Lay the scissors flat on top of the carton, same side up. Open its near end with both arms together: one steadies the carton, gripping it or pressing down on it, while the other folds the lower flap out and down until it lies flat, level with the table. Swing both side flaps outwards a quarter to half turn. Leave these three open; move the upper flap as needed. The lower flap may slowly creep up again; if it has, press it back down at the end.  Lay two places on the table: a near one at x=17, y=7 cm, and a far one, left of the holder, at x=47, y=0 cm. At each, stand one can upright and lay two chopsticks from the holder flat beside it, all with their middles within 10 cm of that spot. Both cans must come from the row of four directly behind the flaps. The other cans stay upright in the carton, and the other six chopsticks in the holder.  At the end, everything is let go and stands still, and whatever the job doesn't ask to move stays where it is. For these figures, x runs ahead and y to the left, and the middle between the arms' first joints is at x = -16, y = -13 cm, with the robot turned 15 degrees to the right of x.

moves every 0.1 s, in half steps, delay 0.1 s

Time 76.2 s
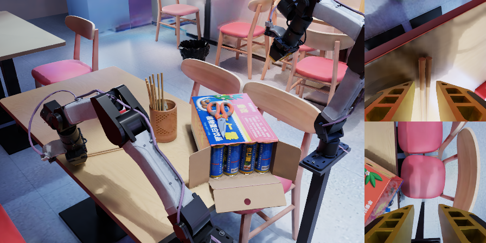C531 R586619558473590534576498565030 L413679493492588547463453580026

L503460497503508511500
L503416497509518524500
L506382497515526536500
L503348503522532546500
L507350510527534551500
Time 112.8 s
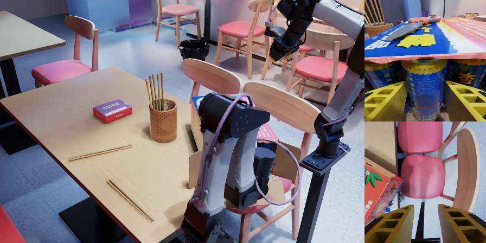C531 R586619558473590534576498565030 L539660469484513598599505516045

L500492492504494496490
L500492494504494496460
L499492496504494496461
L499492496504496496461
L500492497503496494490
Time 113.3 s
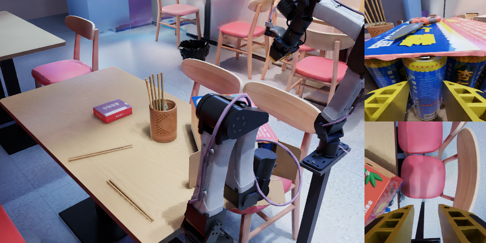C531 R586619558473590534576498565030 L539659468483513598599505516041

L500492497503496494490
L500492497503496494490
L499490501504496496473
L499492504503496494500
L499492504504496496500
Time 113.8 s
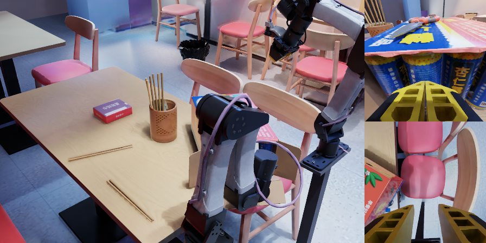C531 R586619558473590534576498565030 L540660467484513598599505516000

L500492503504496496500
L500492503504496496500
L500494503503496497500
L500494503
L500494503
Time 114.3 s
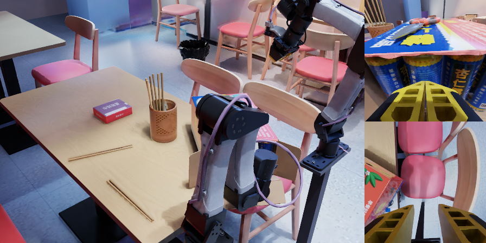C531 R586619558473590534576498565030 L540659467484512598599504516000

L500494503
L500496503
L500496503
L500494503
L500494503
L500496503
L500496503
L500496503
L500494503
L500494503503496497540
L500496503503498497540
L500496503501498499540
L500498503501498499517
L501500501501498499510
hold
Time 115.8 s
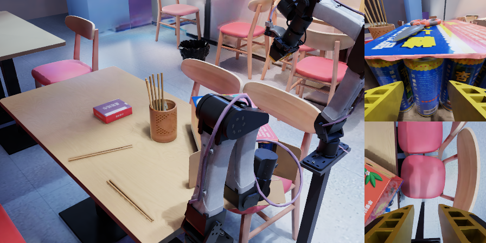C531 R586619558473590534576498565030 L540658467483511598599503517056

hold
hold
hold
L501502504500490500500
L500504508500482500500
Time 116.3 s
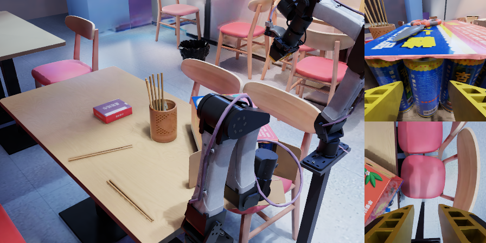C531 R586619558473590534576498565030 L540658467482511598598502518056

L497506511499484501500
L491510511497490503500
L488512511496494504500
L491510514
L494506511
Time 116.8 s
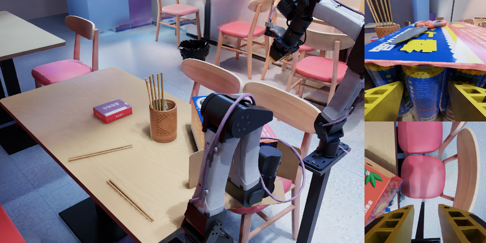C531 R586619558473590534576498565030 L539658470475510596597501525056

L498506513
L503504517
L504504516
L503502514
L503502514
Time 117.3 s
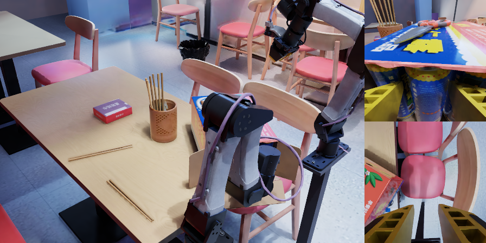C531 R586619558473590534576498565030 L538659471473510596596501527056

L503502514
L503502514
L503502514
L503502514
L503502514
L501502518
L501502521
L501502521
L501502521
L501502521496504501492
L501502521496504501492
L500502520497502503495
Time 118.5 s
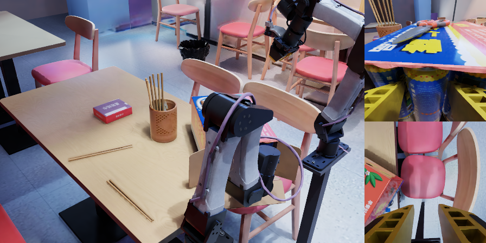C531 R586619558473590534576498565030 L538659471474510596597501526051

L497502517
L497502517
L495502515
L497502517
L495502515
L495502515497500503460
L495502515497500503460
L495502515497500503460
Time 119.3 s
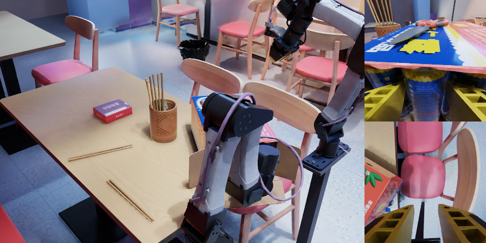C531 R586619558473590534576498565030 L539659471475510596597501526049

L495502515
L495502515
L496498510
L494496503
L494496503
L496496499
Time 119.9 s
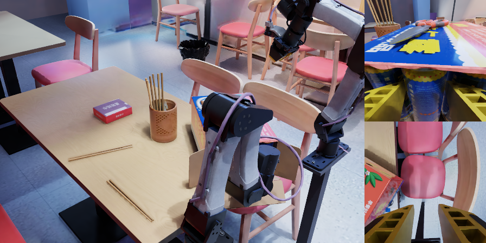C531 R586619558473590534576498565030 L539659471475511596597501525049

L497496494
L497494491
L499494487
L499494484
L497494483
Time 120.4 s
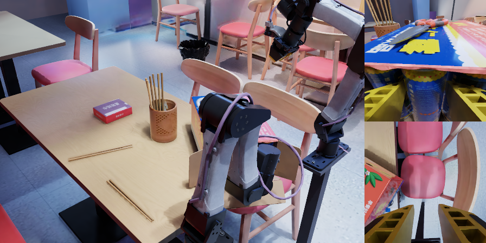C531 R586619558473590534576498565030 L539659471475512596597502525049

L496494484
L496494487
L495494489
L496494490
L496494490
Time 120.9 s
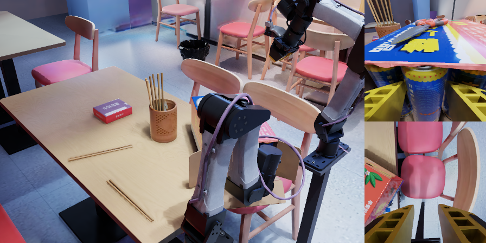C531 R586619558473590534576498565030 L539659470474512596597503525049

L496494490
L496494490
L496496490
L496496490
L496496490
L497494491
L497494491
L496496493
L496496493
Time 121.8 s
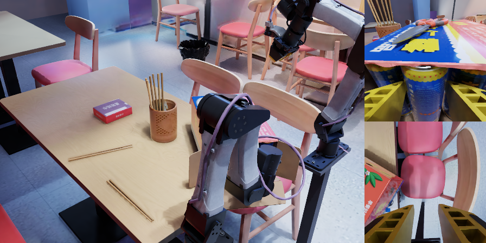C531 R586619558473590534576498565030 L539658470474512596597503526049

L496496493
L496496493
L496496493501500499514
L496496493501500499508
L497496494500500500507
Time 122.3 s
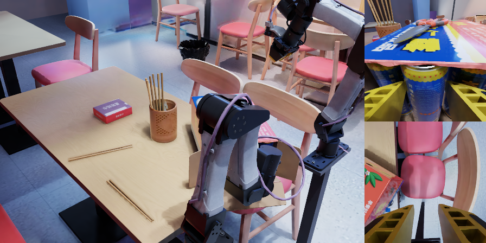C531 R586619558473590534576498565030 L538658469474512596597502525054

hold
hold
L503506500
L503508500
L504508507
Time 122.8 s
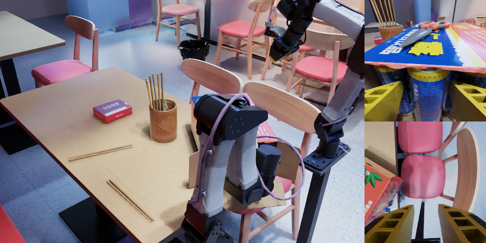C531 R586619558473590534576498565030 L538657469474511596596501526057

L504510513
L504512518
L507512521
L507508521
L510504519
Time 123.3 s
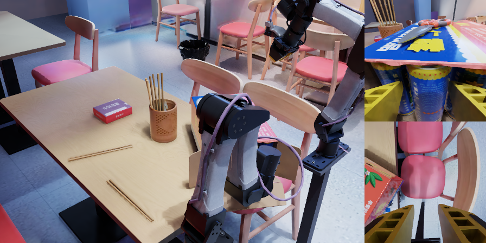C531 R586619558473590534576498565030 L538658469473511596596502527057

L508504514
L508504514
L510504513
L508504511499504501460
L508506511499504501460
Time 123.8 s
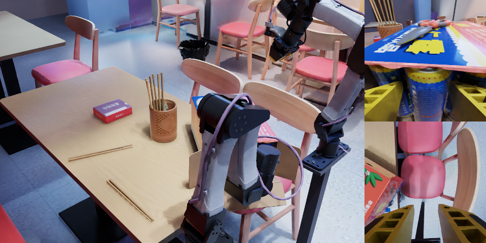C531 R586619558473590534576498565030 L538658470474511596597501526053

L501506510500500503460
L501506510500500503460
L501504510499500504460
L503504509
L503504509
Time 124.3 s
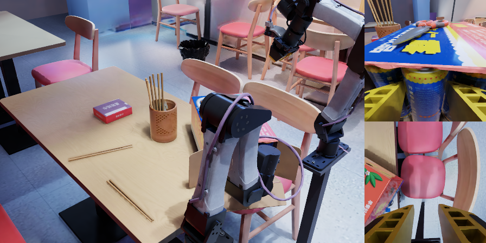C531 R586619558473590534576498565030 L539658470475511596597501525049

L501504510
L503504509
L503504509
L503504509
L503504509
L503504509
L501504507
L501504507
L501504504
L501504504
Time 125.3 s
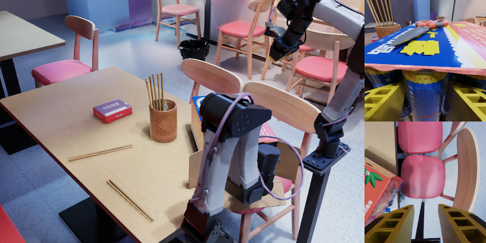C531 R586619558473590534576498565030 L539658471474511596597502525049

L501504504
L500494503
L500482503
L501484499
L499484496
L500484486
L502484476503502500490
L501484460504502499490
